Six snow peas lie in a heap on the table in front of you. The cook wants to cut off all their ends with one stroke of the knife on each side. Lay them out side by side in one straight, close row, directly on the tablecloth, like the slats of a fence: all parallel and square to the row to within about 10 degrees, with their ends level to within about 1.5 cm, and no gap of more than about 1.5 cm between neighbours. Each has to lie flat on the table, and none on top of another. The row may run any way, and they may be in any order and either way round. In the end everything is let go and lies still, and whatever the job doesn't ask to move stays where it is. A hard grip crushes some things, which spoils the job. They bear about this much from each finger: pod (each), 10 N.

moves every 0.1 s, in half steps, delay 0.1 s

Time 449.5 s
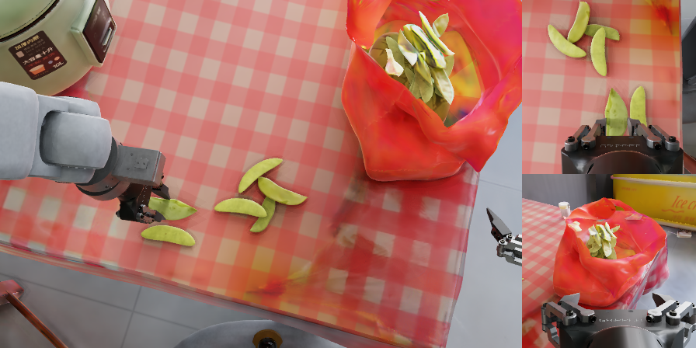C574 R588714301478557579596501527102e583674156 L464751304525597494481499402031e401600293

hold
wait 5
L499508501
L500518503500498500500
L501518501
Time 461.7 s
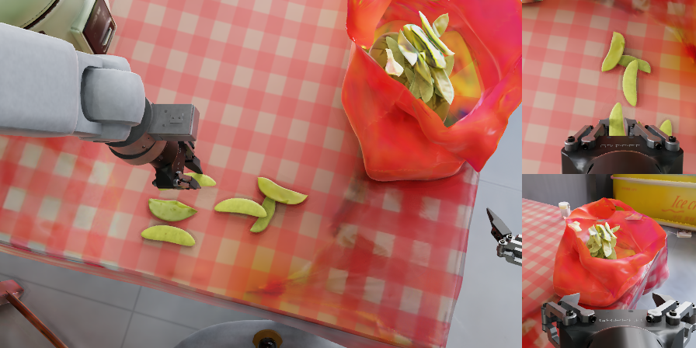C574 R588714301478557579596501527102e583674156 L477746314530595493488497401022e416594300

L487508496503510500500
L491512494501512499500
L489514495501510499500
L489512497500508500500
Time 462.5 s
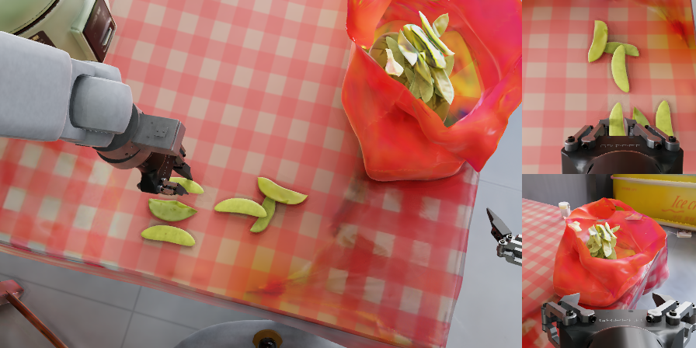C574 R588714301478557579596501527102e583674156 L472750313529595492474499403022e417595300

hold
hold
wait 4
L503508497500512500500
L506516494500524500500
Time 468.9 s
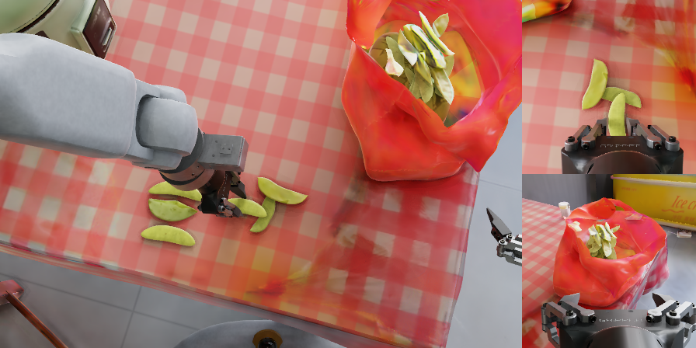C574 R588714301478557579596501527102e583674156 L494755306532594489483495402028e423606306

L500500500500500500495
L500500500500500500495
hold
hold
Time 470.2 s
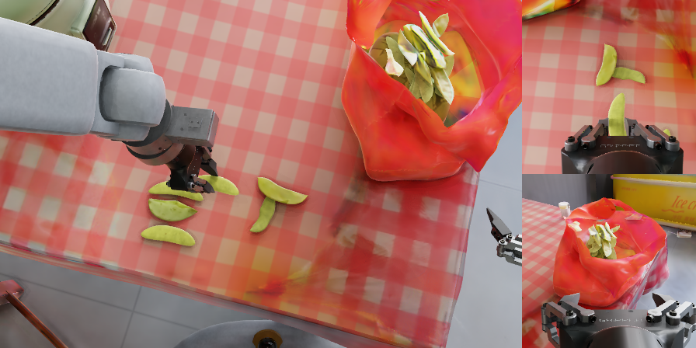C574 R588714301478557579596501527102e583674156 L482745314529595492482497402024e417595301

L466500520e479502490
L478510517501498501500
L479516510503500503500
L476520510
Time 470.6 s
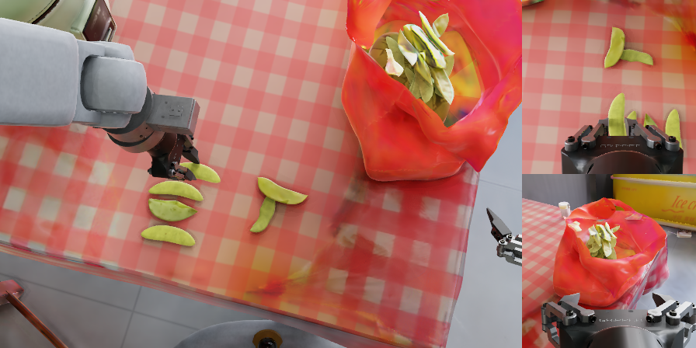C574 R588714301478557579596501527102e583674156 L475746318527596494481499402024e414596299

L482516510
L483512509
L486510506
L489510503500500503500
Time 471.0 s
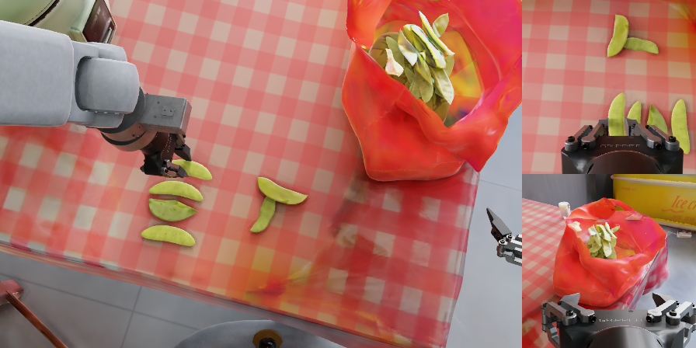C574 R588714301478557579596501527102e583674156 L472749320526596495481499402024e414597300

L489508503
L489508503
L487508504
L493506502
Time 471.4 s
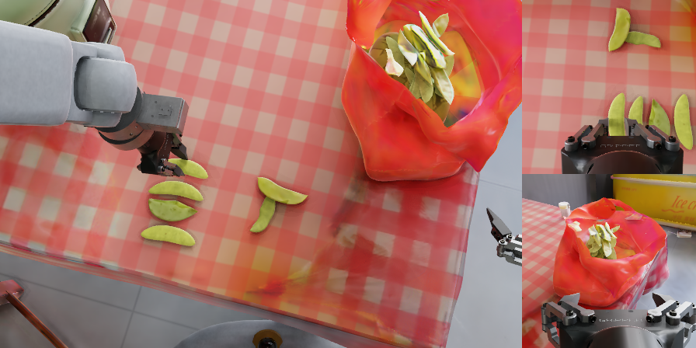C574 R588714301478557579596501527102e583674156 L471751321525597495481500402024e414598300

L494502500
hold
hold
hold
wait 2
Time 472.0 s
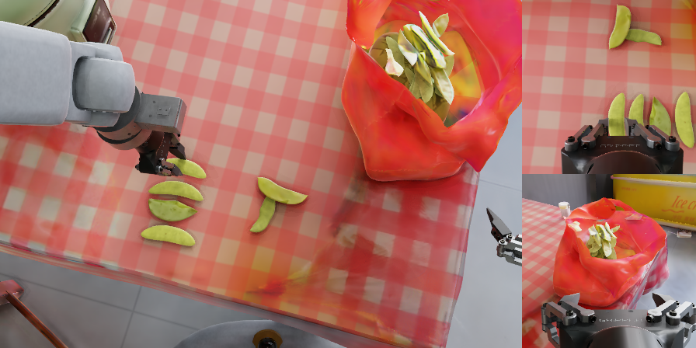C574 R588714301478557579596501527102e583674156 L470751321525597495481499402024e414599301

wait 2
L501510501501498501500
L501518501
L503518500
L503514503
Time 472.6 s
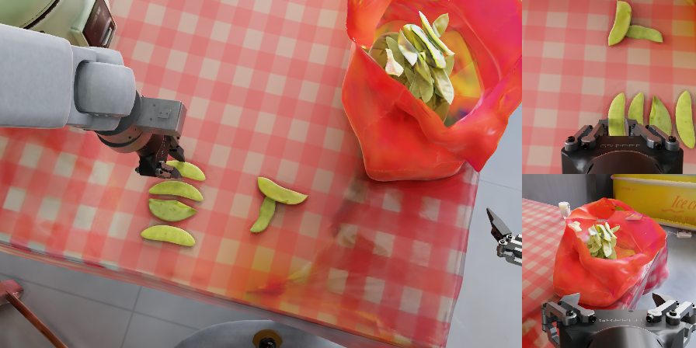C574 R588714301478557579596501527102e583674156 L469753321524597495482499402024e414600301

L504510504
L503506503
L504502504500500500514
L503500503500500500506
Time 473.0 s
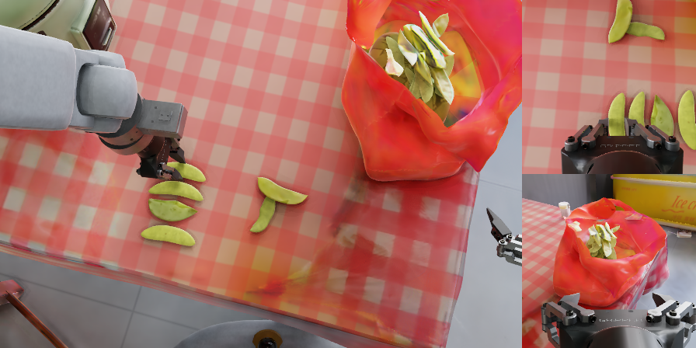C574 R588714301478557579596501527102e583674156 L469755321524597495482499402025e415602302

L504500501
hold
hold
hold
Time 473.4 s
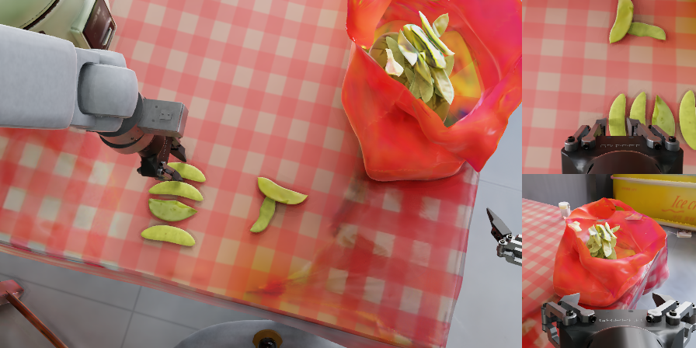C574 R588714301478557579596501527102e583674156 L470755321524597495482499402031e415601302

hold
L500484500
L500470500
L535454492494508497506
L569448481487514496506
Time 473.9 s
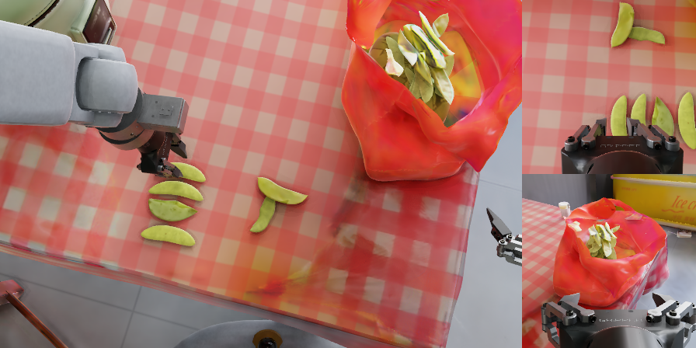C574 R588714301478557579596501527102e583674156 L471751321524597494481498402031e416599301

L585462487489516497505
L573484493491514497500
L562498491491512497500e530524518
L541500495494506500500e511522511
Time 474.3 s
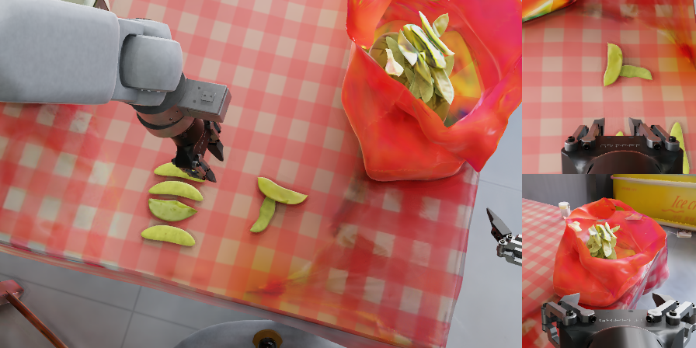C574 R588714301478557579596501527102e583674156 L486745318525595483471491405036e424598304

L533502498496504501500
L532506495496506499500
L532506495496506499500
L525506497
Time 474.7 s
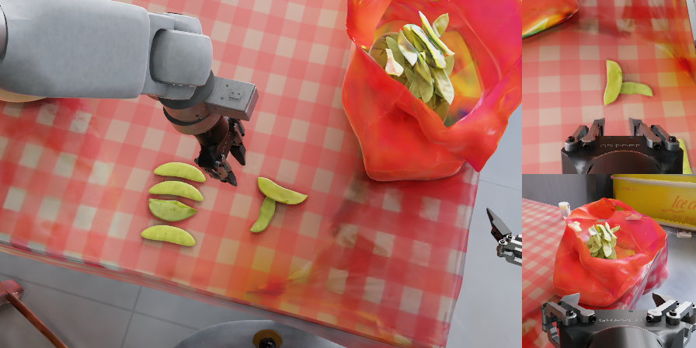C574 R588714301478557579596501527102e583674156 L493746317525595479467487406036e427602306

L523504500497504500500e502522507
L516504498e493524504
L514502500
L511500500497502500500
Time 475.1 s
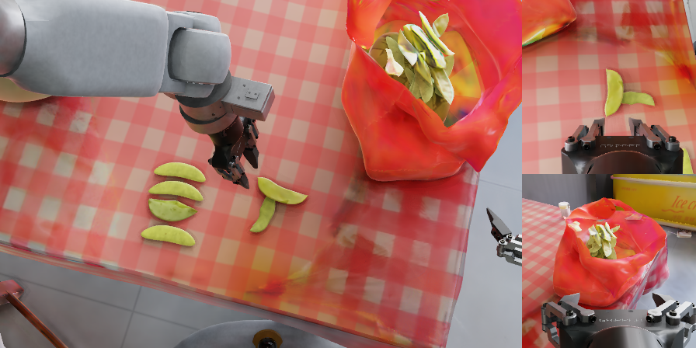C574 R588714301478557579596501527102e583674156 L498747316524594476465486408036e429605308

L510502498
L513502501
L510502498499502499500e490518502
L506502500e489516500
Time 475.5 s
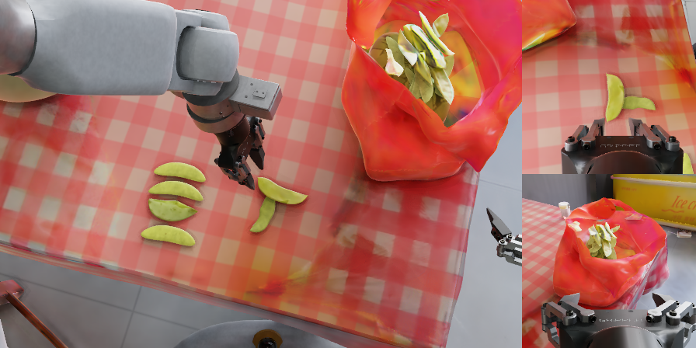C574 R588714301478557579596501527102e583674156 L500747315524594475463485408036e430606308

hold
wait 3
L501500499
L507502496499500501500
L511502494
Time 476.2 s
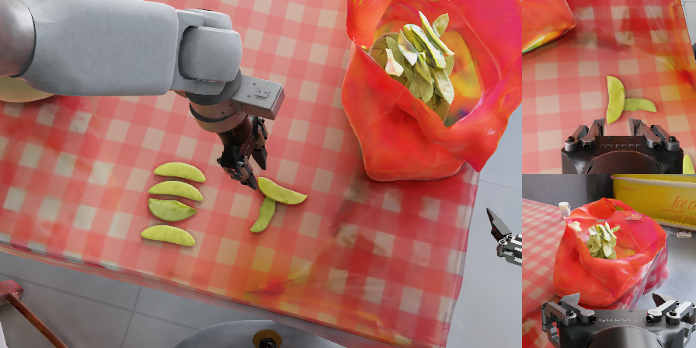C574 R588714301478557579596501527102e583674156 L501747315524594474463484408036e429608308

L514502494499500501500
L513502496e497520503
L513502496497500503500e497524503
L510502496
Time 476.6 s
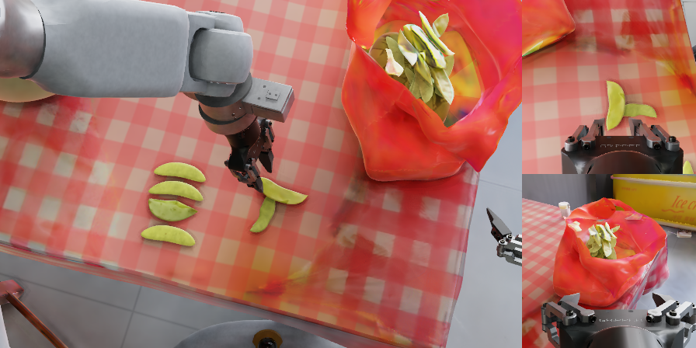C574 R588714301478557579596501527102e583674156 L503748314523594473463482409036e430610309

L511502500
L511504497
L513504496499502501500
L513504496
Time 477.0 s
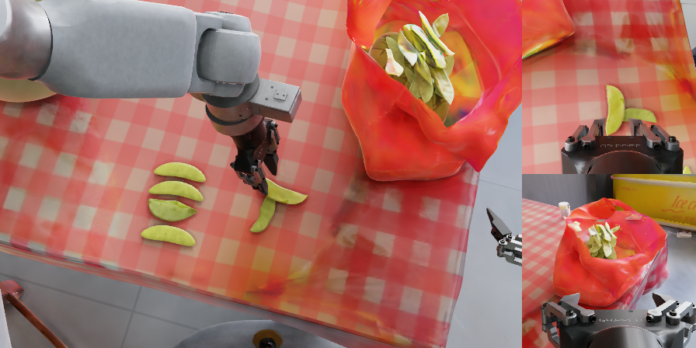C574 R588714301478557579596501527102e583674156 L505748313522593472463481409036e431612310

L514502497499500501500e500520503
L511504497e499522501
L510502498497500500500
L507506498
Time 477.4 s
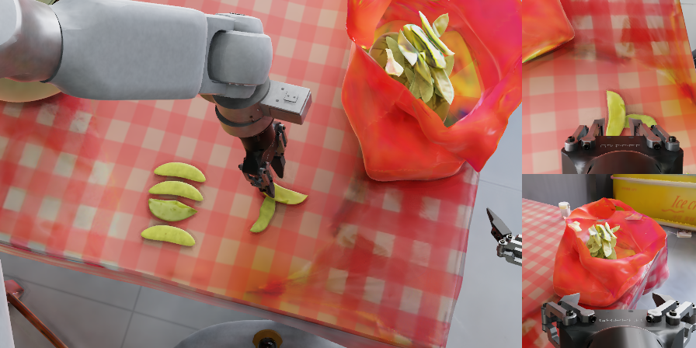C574 R588714301478557579596501527102e583674156 L507749313521593471463480409036e432615310

L508508497
L508510494
L508510497
L508510497
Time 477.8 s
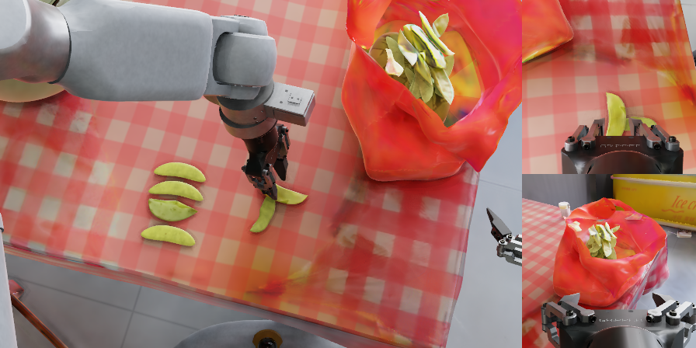C574 R588714301478557579596501527102e583674156 L509750312521593470463479409036e434616310

L508510497
L506510497
L504510499
L501510499
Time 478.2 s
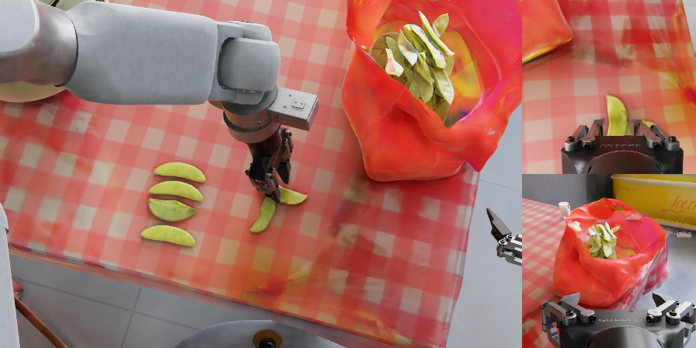C574 R588714301478557579596501527102e583674156 L510752311521593470463479409036e435618311

L500508500
L500506500
L500506500
L500506500
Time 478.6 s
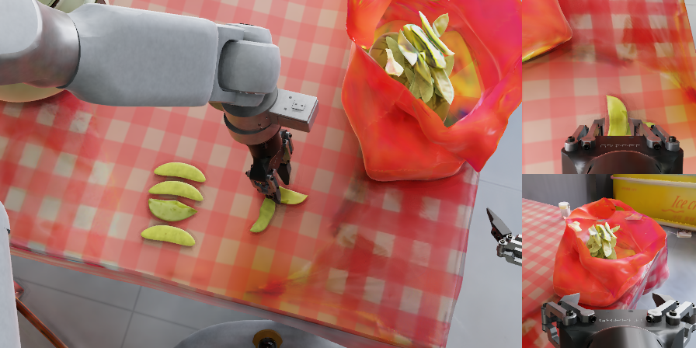C574 R588714301478557579596501527102e583674156 L510753311521593470463479409036e435619311

L500504500
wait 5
L500502500
hold
L500502500500500500495
L499502501500500500495
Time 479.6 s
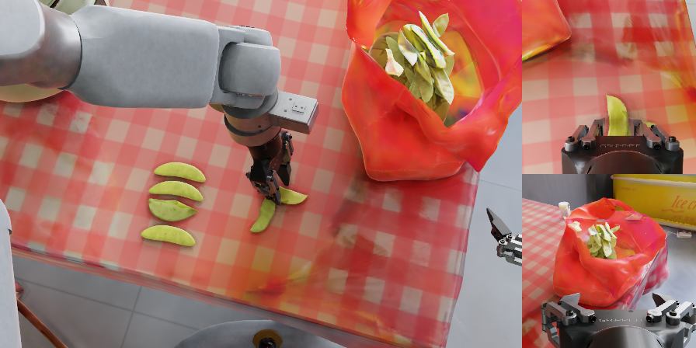C574 R588714301478557579596501527102e583674156 L510754311521593470463479409036e435619311

L500500500500500500495
L500500500500500500495
L500500500500500500495
hold
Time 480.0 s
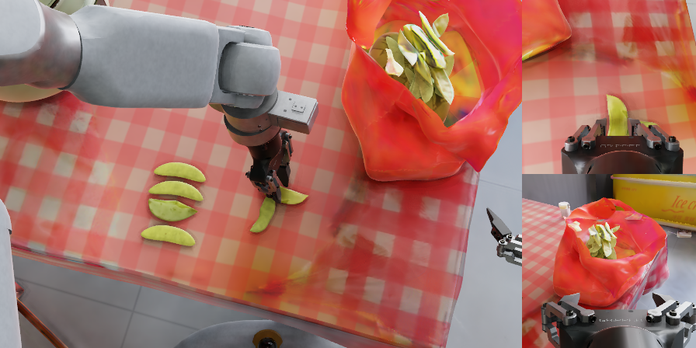C574 R588714301478557579596501527102e583674156 L510754311521593470463479409031e435619311

hold
hold
L500500500500500500508
hold
hold
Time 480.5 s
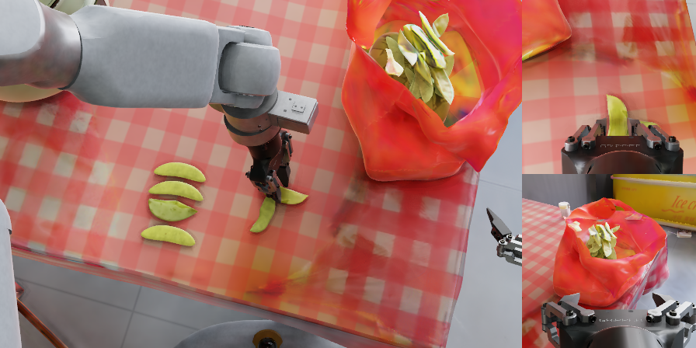C574 R588714301478557579596501527102e583674156 L510754311521593470463479409030e435619311

hold
L490478507503498500500
L479456516
L459454525504492499500
L445466525507490498500
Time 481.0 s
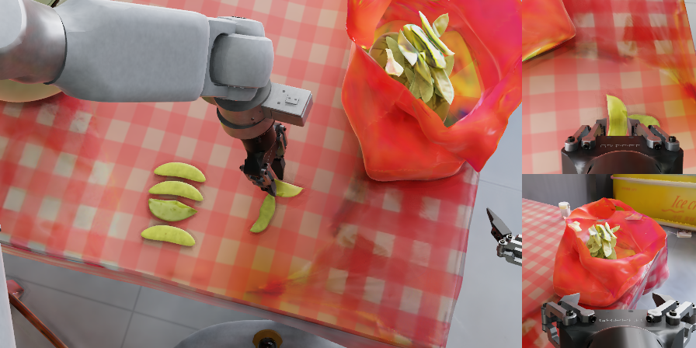C574 R588714301478557579596501527102e583674156 L507749314521594472465481408030e431615310

L441476524507490498500
L442484522508492497500
L438490526508490497500
L438494524507490498500
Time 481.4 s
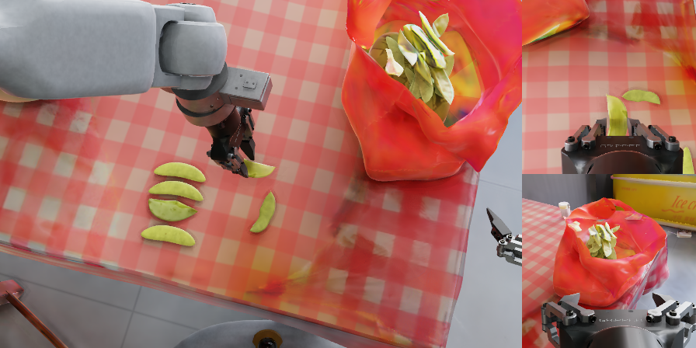C574 R588714301478557579596501527102e583674156 L495745320525595480471487405030e419610306

L440500525507492498500
L441504524507492498500
L442506522507490498500
L465504513506494500500e466504484
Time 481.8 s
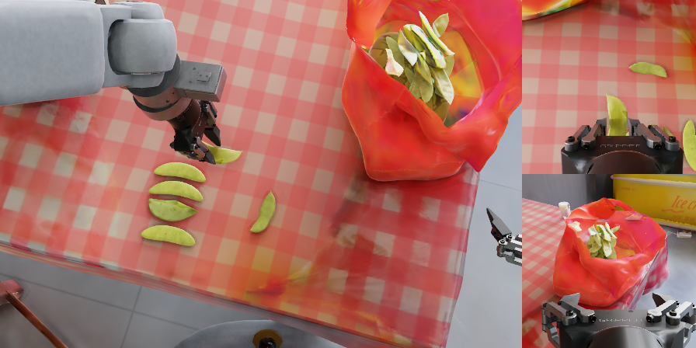C574 R588714301478557579596501527102e583674156 L482745326527596487478493403030e410608301

L475510509504496499500
L482514507504496499500
L477518506503494500500
L482514505
